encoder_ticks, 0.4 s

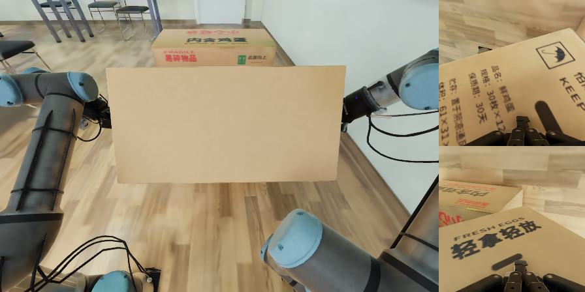R joints 46 -102 68 -49 -56 -140, 415 -353 578, 31 48 -82, -94 1 -35, 0. L joints 93 -86 65 -44 -147 98, 427 285 568, -17 -85 -50, 95 -2 -30, 0. Camera -46 -5 973, 68 -2 -73, -3 -100 0
2575,883,2825,1493,1413,454,0,3108,1064,2785,1543,377,3158,0

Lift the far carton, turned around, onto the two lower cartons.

2568,860,2865,1408,1491,435,0,3106,1069,2773,1446,363,3163,0
